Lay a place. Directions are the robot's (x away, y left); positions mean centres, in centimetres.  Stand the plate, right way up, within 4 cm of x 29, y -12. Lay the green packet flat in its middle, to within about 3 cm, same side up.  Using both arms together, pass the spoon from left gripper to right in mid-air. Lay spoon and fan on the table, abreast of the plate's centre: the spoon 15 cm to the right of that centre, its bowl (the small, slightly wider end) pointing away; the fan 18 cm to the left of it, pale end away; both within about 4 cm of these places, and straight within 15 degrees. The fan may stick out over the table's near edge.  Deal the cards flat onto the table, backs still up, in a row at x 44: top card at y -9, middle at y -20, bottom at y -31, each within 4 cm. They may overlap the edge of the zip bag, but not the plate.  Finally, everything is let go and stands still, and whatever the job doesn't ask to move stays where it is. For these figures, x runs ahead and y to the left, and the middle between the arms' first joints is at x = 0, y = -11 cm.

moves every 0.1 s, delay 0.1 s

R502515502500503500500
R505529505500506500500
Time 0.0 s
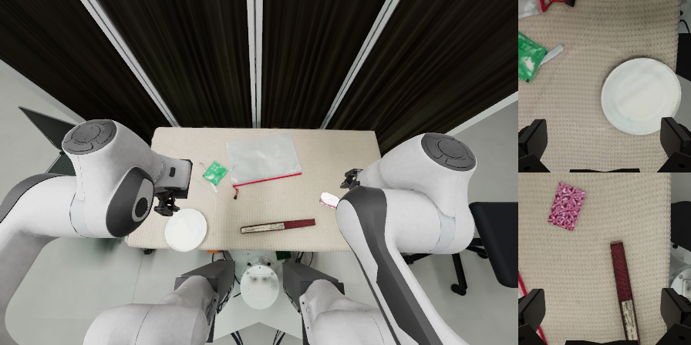C569 R566643283499600499493499400085e561559166 L440642289499600500498500400085e438558170

R507543507500508500500
R507540505499508500500
R508544505499509500500
R508545507500510500500
R509549508500510500500
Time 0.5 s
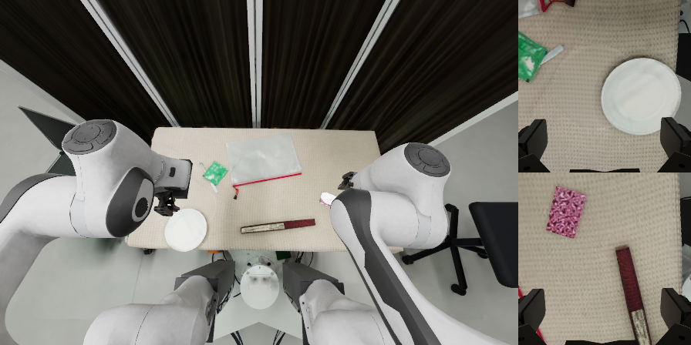C569 R568656286499600500485500401085e561556172 L440642289499600500498500400085e438558170

R507540505500508500500
R507542505499509500500
R507544506500510500500
R507549508500511499500
R506540505499509500500
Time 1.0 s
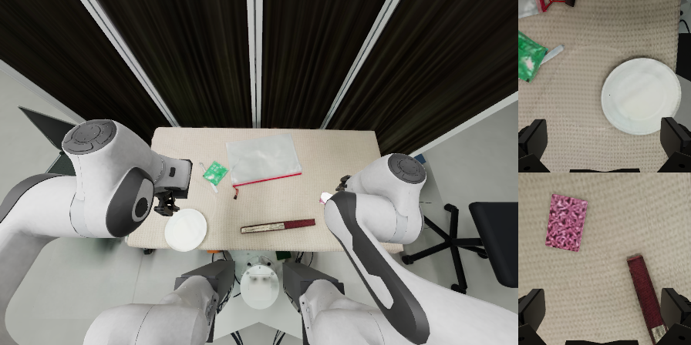C569 R571669288499600501477500403085e561553181 L440642289499600500498500400085e438558170

R506542505499509500500
R506544507499509500500
R507549508499510499500
R505542505499508500500
R508543508499508500500
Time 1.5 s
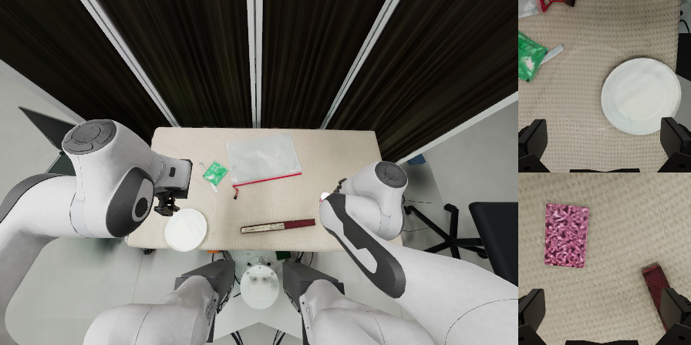C569 R573685290499600501466500406085e563551197 L440642289499600500498500400085e438558170

R511543512499507500500
R514544514499507500500
R512538513499506500500
R513533516499505500500
R514527517499503499500
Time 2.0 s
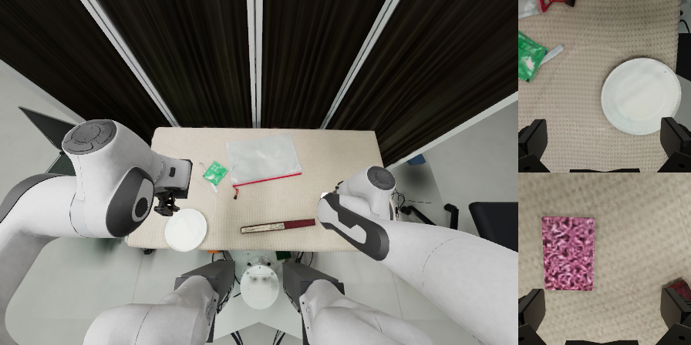C569 R577697293499600501461500408085e565551214 L440642289499600500498500400085e438558170

R514523517
R514520516
R513518513
R512516511
R511514509
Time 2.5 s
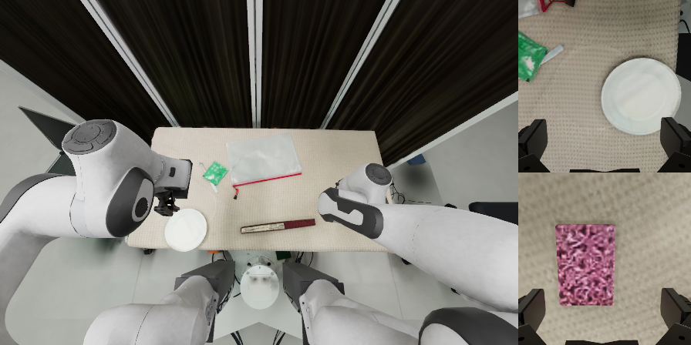C569 R580703298500600500459500409085e567553224 L440642289499600500498500400085e438558170

R511513508
R511512508
R511512508
R510511506
R508509504
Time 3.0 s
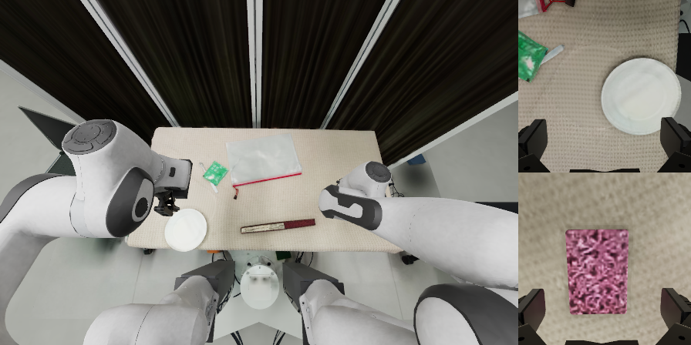C569 R582705300500600500458500409085e569555228 L440642289499600500498500400085e438558170

R507507503
R506506502
R506505502
R505505501
R505505501
R505505501
R505505501
R505505501
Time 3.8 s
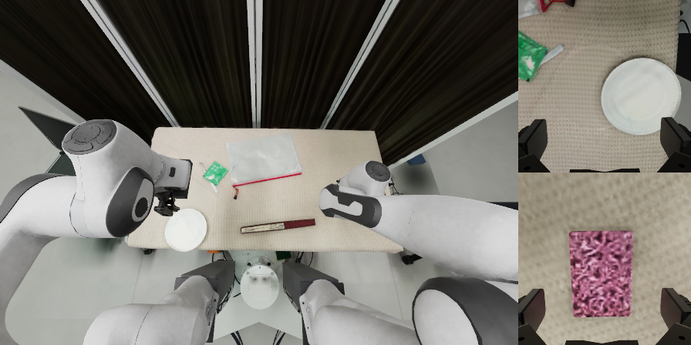C569 R583706300500600500458500409085e569555229 L440642289499600500498500400085e438558170

R505505501
R504504501
R502502501
hold
hold
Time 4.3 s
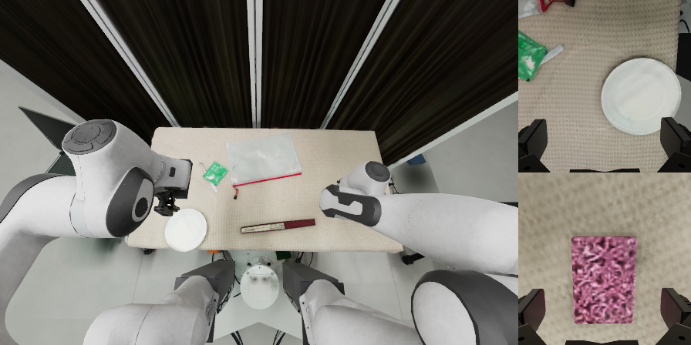C569 R584707301500600500459500409085e570556231 L440642289499600500498500400085e438558170

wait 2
R500506500
R500512500
R499516499
R499517499
R499516499
R499515500
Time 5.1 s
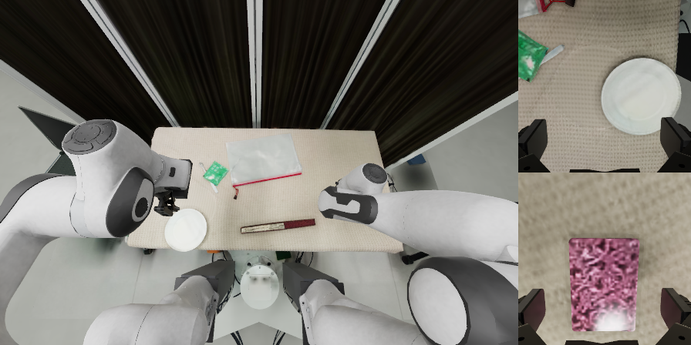C569 R584711300500600500459500409085e570557234 L440642289499600500498500400085e438558170

R499513501
R500512502
R500511502
R500510502
R500510501500501500495
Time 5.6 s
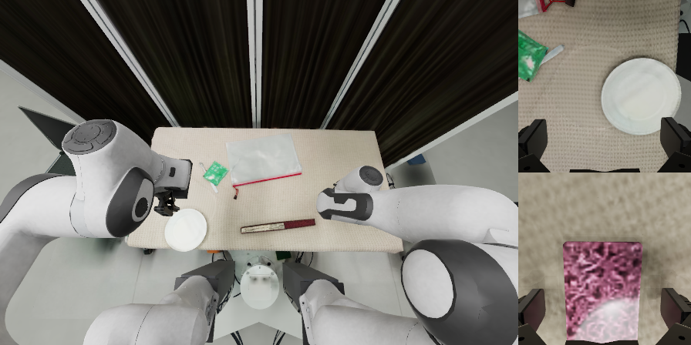C569 R584715300500600500459500409085e571559238 L440642289499600500498500400085e438558170

R500509501500501500495
R500508501500501500494
R500506501
R499504501500501500495
R499504501
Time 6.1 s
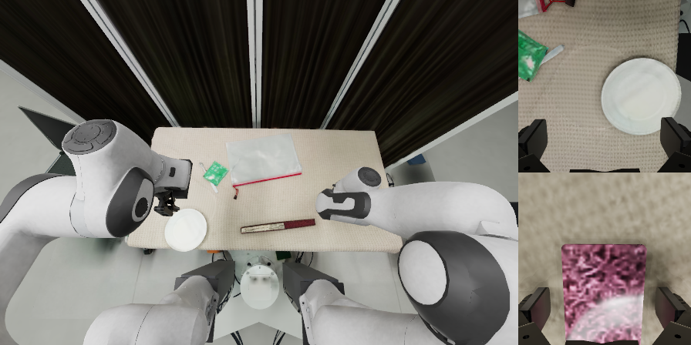C569 R584717300500600500459500409077e572561241 L440642289499600500498500400085e438558170

R499504500500501500493
R499501499499501500495
R499502499499501500492
R498503498499501501495
R498503498499501501492
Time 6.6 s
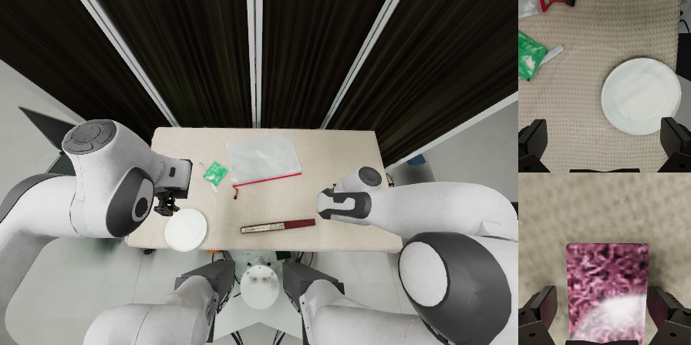C569 R584716301500600501459501409067e572560240 L440642289499600500498500400085e438558170

R498504497499501501495
R498505496498501501490
R497504495498501501493
R497504494498501501488
R496507492497501501492
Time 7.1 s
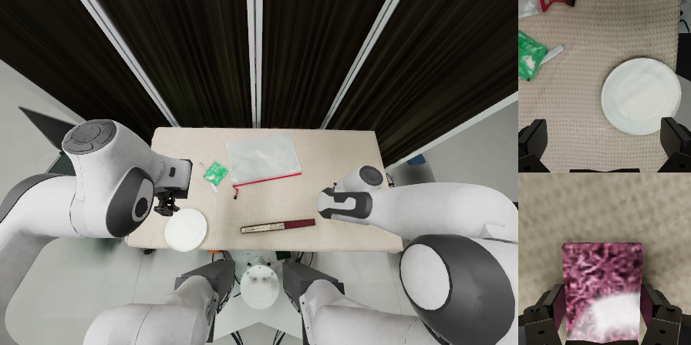C569 R585715302501600502459502409054e572560240 L440642289499600500498500400085e438558170

R496507492497501501492
R496508492497501501492
R496509492
R496510492
R500500500500500500490
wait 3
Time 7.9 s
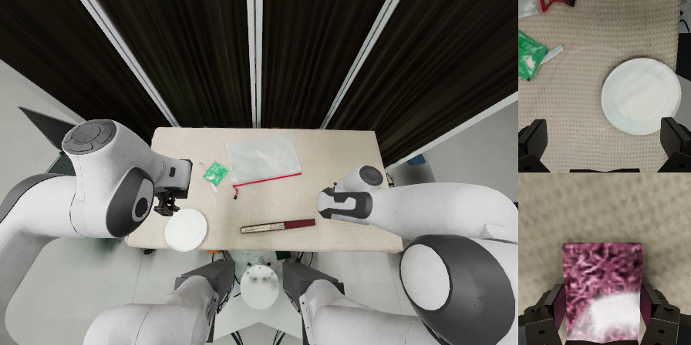C569 R585715302501600502459502409054e571559238 L440642289499600500498500400085e438558170

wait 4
R499488498
R498475497
R496462496
R494451493499499500490
R481453498498491500490
R469460503498484500490
R469473502498486501490
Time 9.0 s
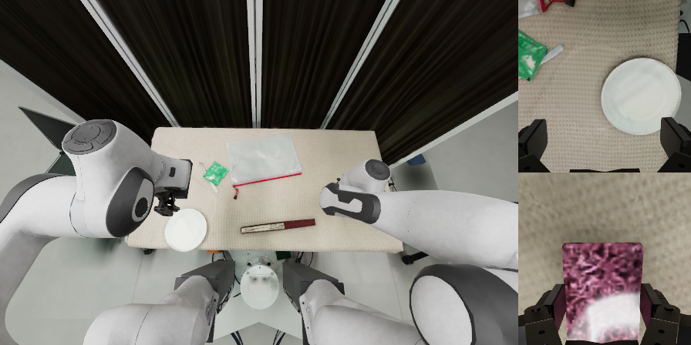C569 R584705305501600503463503407054e569556231 L440642289499600500498500400085e438558170

R463485507497483501490
R461492512496480501490
R469496510496484501490
R466503513497484501490
R463510514496484501490
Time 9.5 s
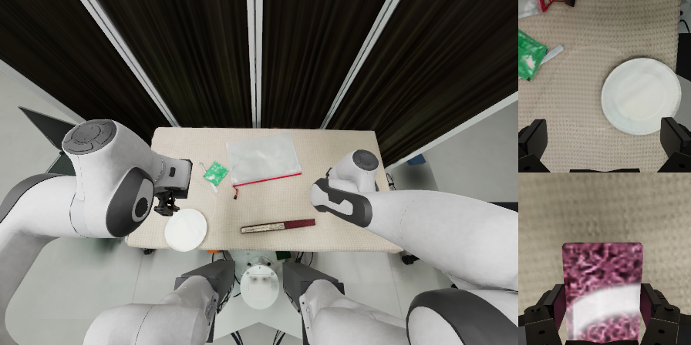C569 R571700310500600503486503401054e566555229 L440642289499600500498500400085e438558170

R467512511496486500490
R468520508496490500490
R470526505497494500490
R474530503498497500490
R476532502
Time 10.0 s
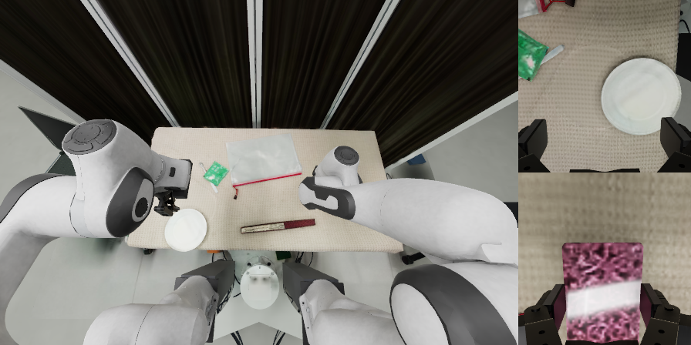C569 R561707313500600501500501400054e565558236 L440642289499600500498500400085e438558170

R482526502
R487519502
R492512503
R495508503
R495504503500503500514
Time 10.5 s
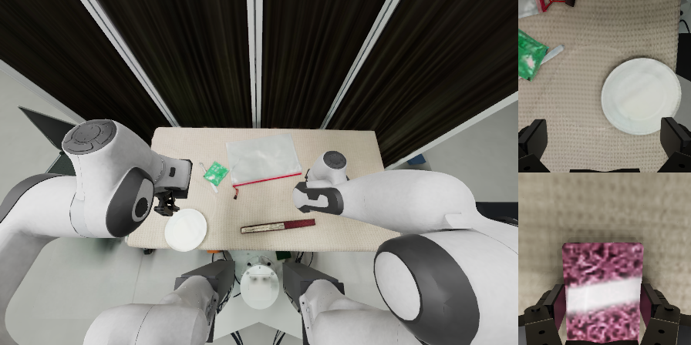C569 R558714313500600500502500400054e564562243 L440642289499600500498500400085e438558170

R496502502
R496500502
R496500502500503500496
R496500501500503500493
R496500501
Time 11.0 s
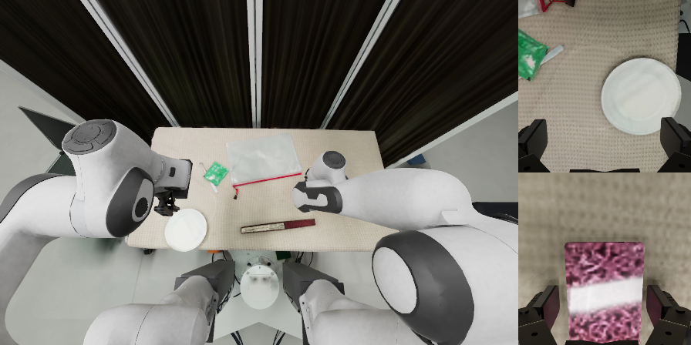C569 R558715313500600500502500400059e564562244 L440642289499600500498500400085e438558170

R496500500500503500514
R496501501500503500512
R496497501500503500510
R496493501
R496483500
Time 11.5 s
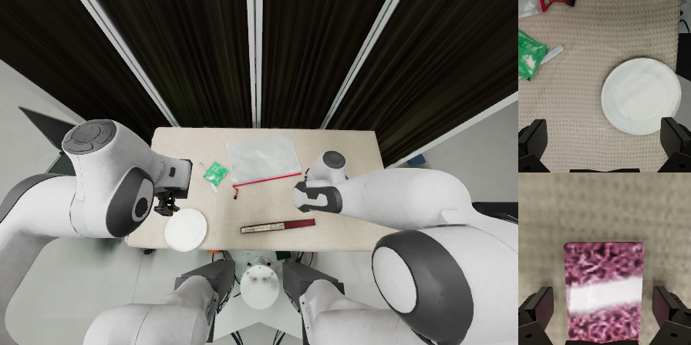C569 R558715313500600500501500400073e564562244 L440642289499600500498500400085e438558170

R495474499
R490474496500502500460
R485476493499503500460
R482481489498503500460
R481486486498503500460
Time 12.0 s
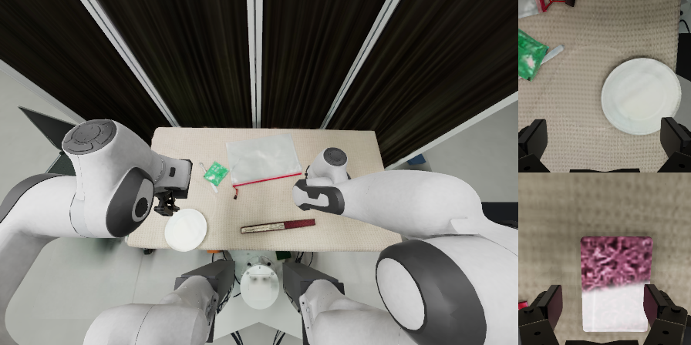C569 R557710316500600502502502400056e564561242 L440642289499600500498500400085e438558170

R482489485497503500460
R483490485497503500460
R484490485497503500468
R485489486498503500478
R487490486498503500487
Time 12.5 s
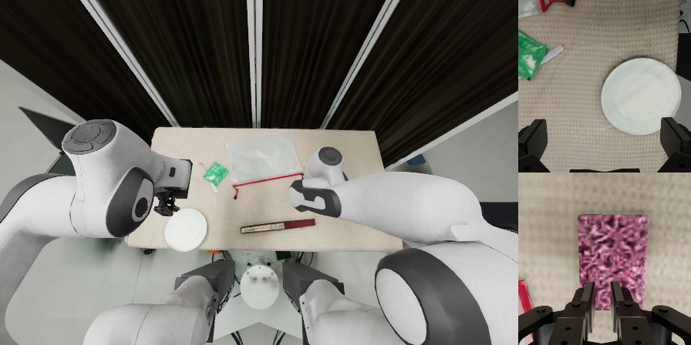C569 R552709315500600502502502400003e563560240 L440642289499600500498500400085e438558170

R490490487498503500500
R492491487498504500500
R494492488498504500500
R494492488498503500500
R494492488498503500499
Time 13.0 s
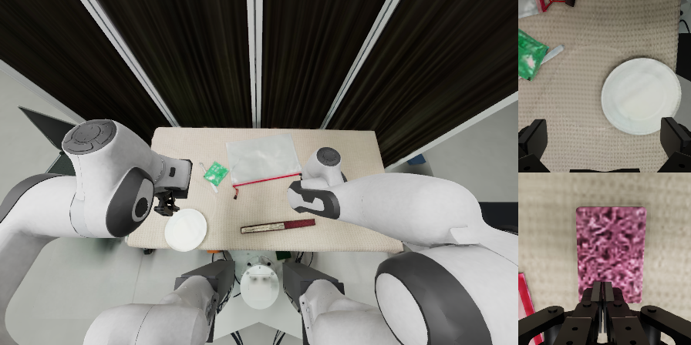C569 R551708314500600502502502400001e562559239 L440642289499600500498500400085e438558170

R494492488498503500499
R494492488498503500499
R494492488498503500499
R494492488498503500499
R494493490498503500499
R495494493
R497496496
R498499498
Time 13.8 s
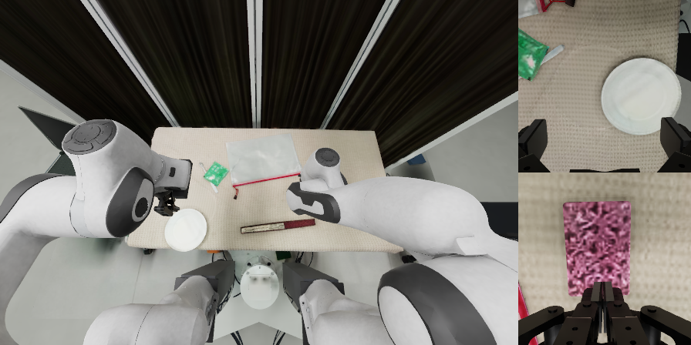C569 R550706312501600500500500400001e562558237 L440642289499600500498500400085e438558170

hold
hold
hold
hold
hold
hold
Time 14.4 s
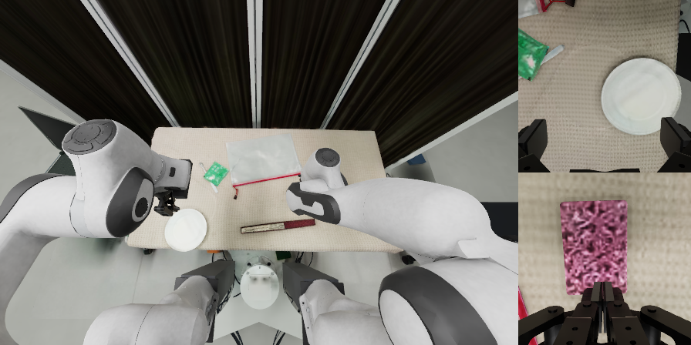C569 R550706311500600500499500400001e562558236 L440642289499600500498500400085e438558170

hold
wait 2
R502509504
R504516508
R505521509
R505524512
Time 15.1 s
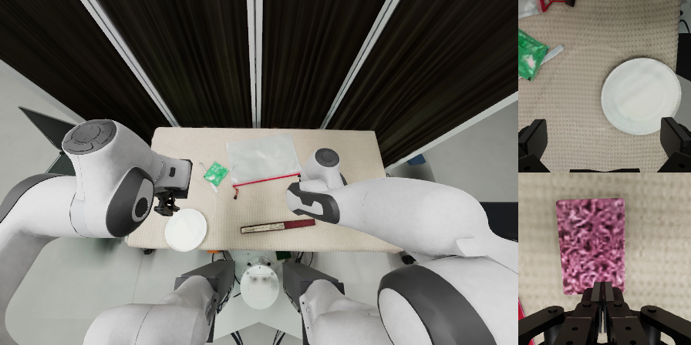C569 R550708310500600498499498400001e562559237 L440642289499600500498500400085e438558170

R505522513
R505519513
R505516513
R505514512503499500499
R505513512503499500499
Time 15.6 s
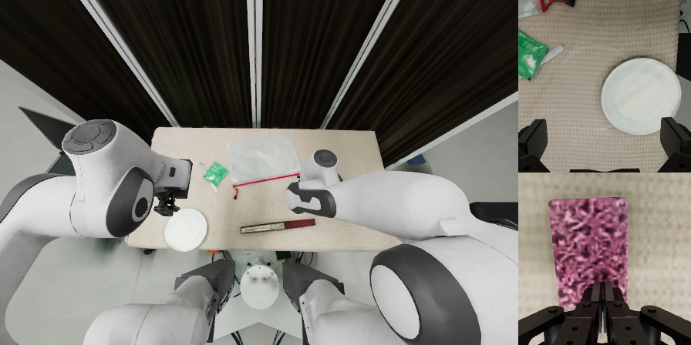C569 R550713311499600497498497400001e562561242 L440642289499600500498500400085e438558170

R505513511503498499499
R505512510503498499499
R505513509502498499499
R503513509
R501513508
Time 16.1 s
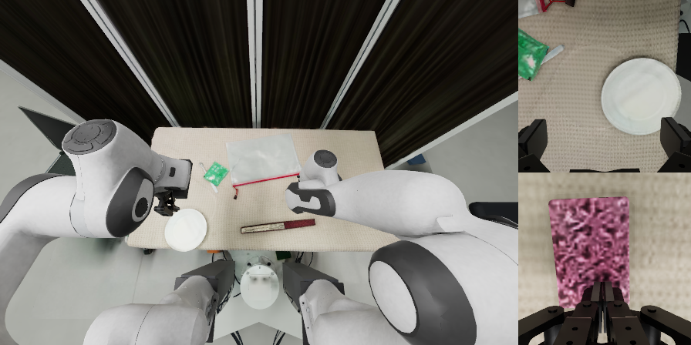C569 R550713312499600498498498400001e562561243 L440642289499600500498500400085e438558170

R493514507
R486514506
R479515505
R475516505
R475517505
R475518505
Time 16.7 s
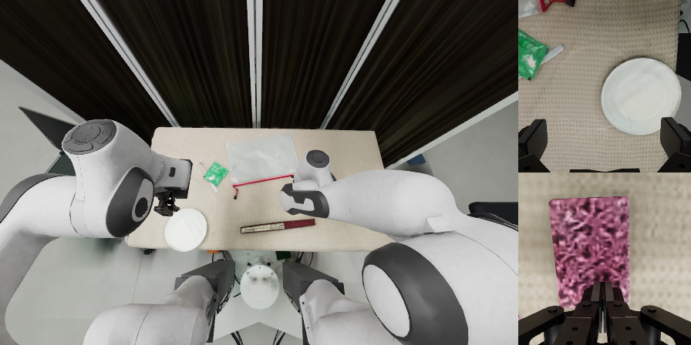C569 R542713312499600498499498400001e559562243 L440642289499600500498500400085e438558170

R476518505
R476518505
R472518504
R468518503
R462518502
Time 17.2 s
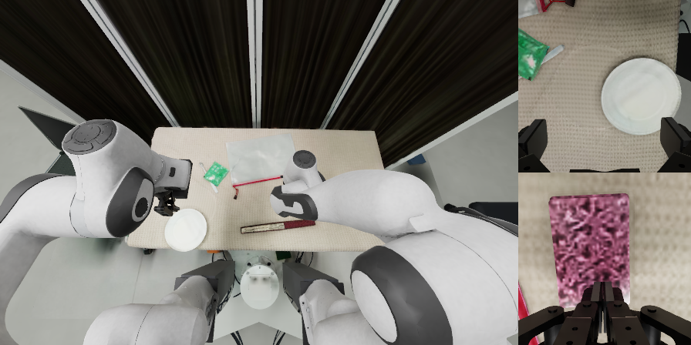C569 R533713312499600499499499400001e555562244 L440642289499600500498500400085e438558170

R457518501
R455518500
R454518499
R454517499
R455517500
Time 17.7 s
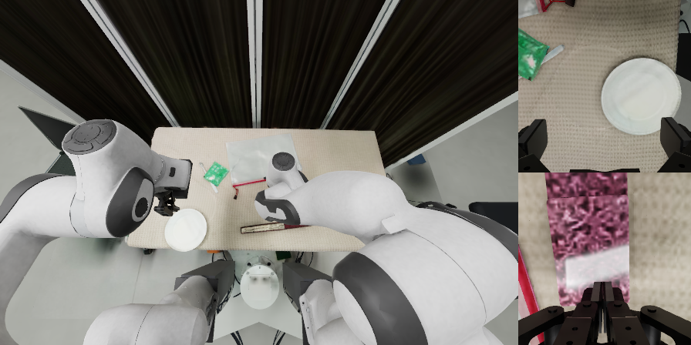C569 R516713311499600500499500400001e549564244 L440642289499600500498500400085e438558170

R456516500
R456516501
R459516502
R462515503
R468515504
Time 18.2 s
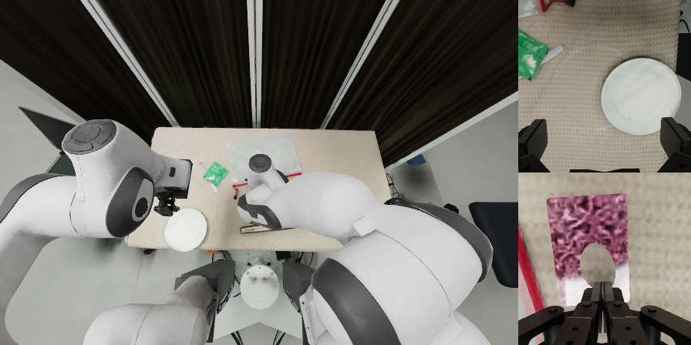C569 R497713309499600500499500400001e542566245 L440642289499600500498500400085e438558170

R473515504
R481515505
R487515506
R494514506
R498513506
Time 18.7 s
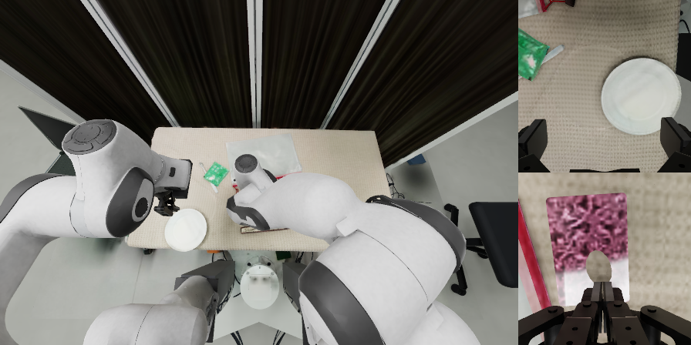C569 R490713309499600499499499400001e539568246 L440642289499600500498500400085e438558170

R501501504
R502490503
R507478503
R513468504
R528472506
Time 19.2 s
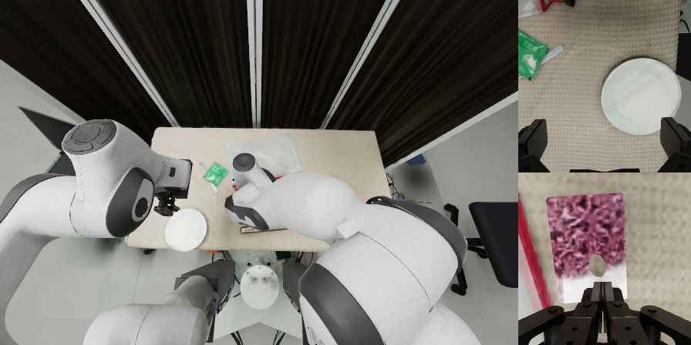C569 R489711309500600499499499400001e540567245 L440642289499600500498500400085e438558170

R542482505
R553493503
R545499501
R545501501
R544501503
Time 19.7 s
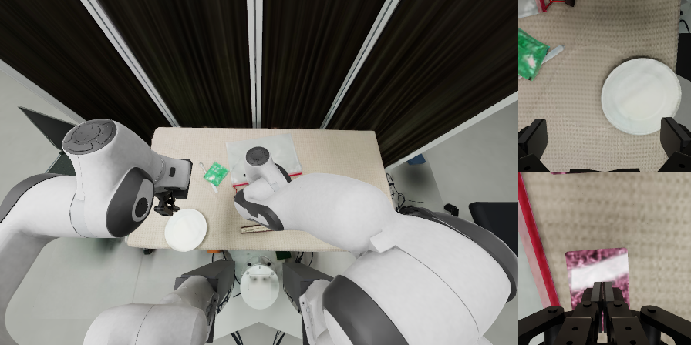C569 R502706310501600498498498400001e546563241 L440642289499600500498500400085e438558170

R548500504502498502499
R540500505503498502499
R542500506503498502499
R544500506503498501499
R547500506503498501499
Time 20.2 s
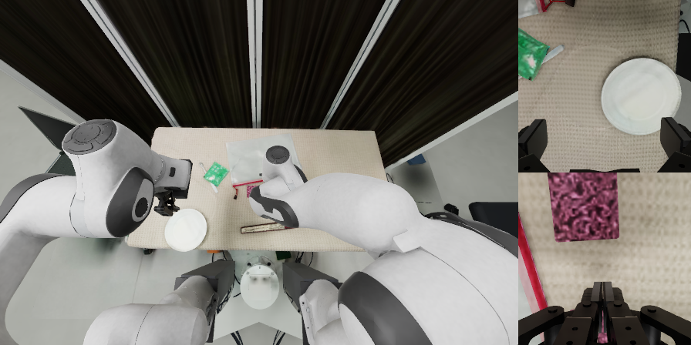C569 R518707311501600497498497400001e551561240 L440642289499600500498500400085e438558170

R540500506504498501499
R536499505504498502499
R531499504503498502499
R528499504503498501499
R526499505503498501499
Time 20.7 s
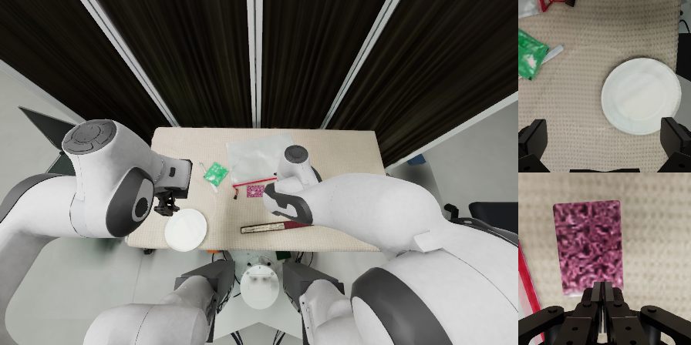C569 R530707312501600497497497400001e554560239 L440642289499600500498500400085e438558170

R523500505503498501499
R520500505503497501499
R518500505503497501499
R516500504504498501499
R516499504504498501499
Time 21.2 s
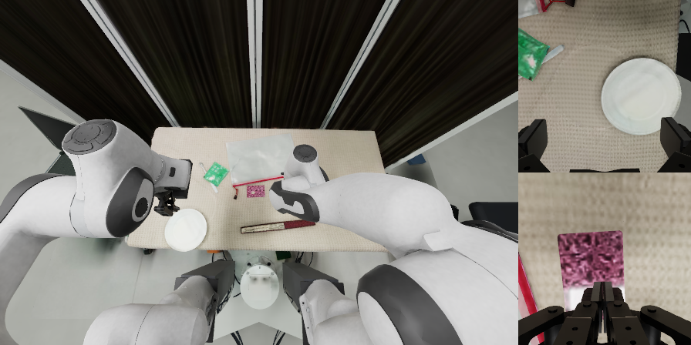C569 R535707312501600497498497400001e556560239 L440642289499600500498500400085e438558170

R516499504503498501499
R514499504503498501499
R512499504503498501499
R509499504503498501499
R508499503503498500499
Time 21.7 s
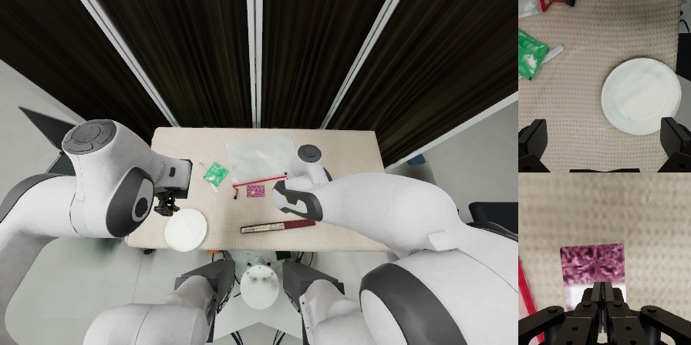C569 R538707312500600497498497400001e557559239 L440642289499600500498500400085e438558170

R507499503503498500499
R507499503503498500499
R507499503503498500499
R507499504503498500499
R507499504503498500499
R506500503503498500499
R506500503503498500499
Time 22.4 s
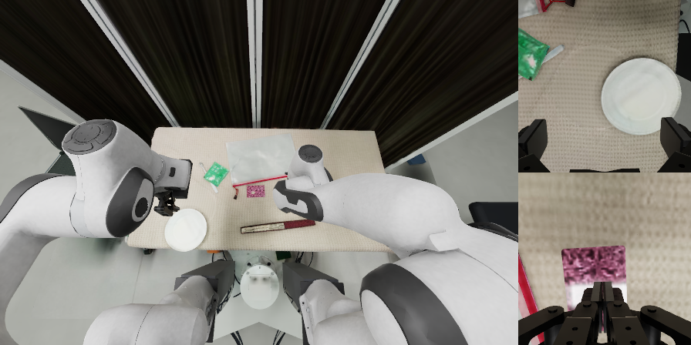C569 R538707312500600498498498400001e557559238 L440642289499600500498500400085e438558170

R505500502502498500499
R505500502
R505500503
R505500503
R505500503
R505500503
R505500503
R505500502
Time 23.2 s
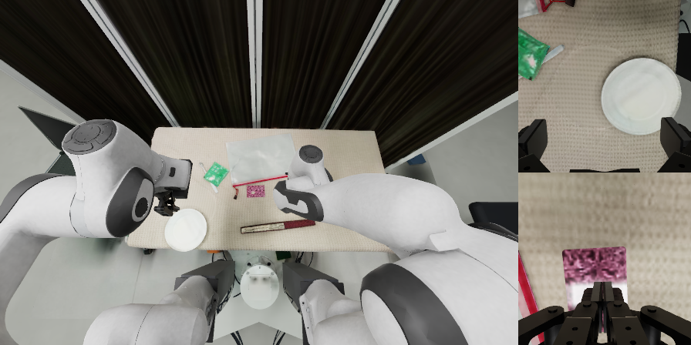C569 R539707313500600498498498400001e557559238 L440642289499600500498500400085e438558170

R503500501
hold
hold
hold
R501506501
R500511501
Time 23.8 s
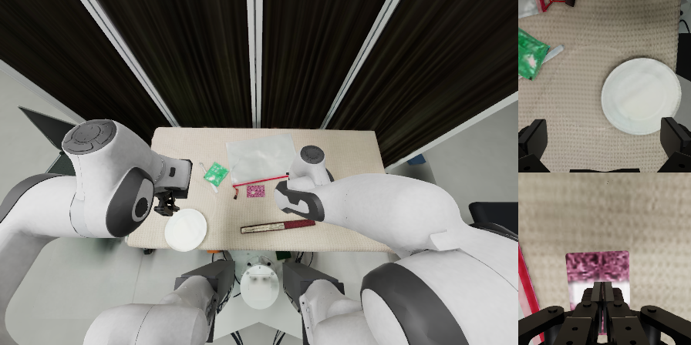C569 R539707313500600499499499400001e557559239 L440642289499600500498500400085e438558170

R500512501
R500515502
R500517503
R500518504
R500515504
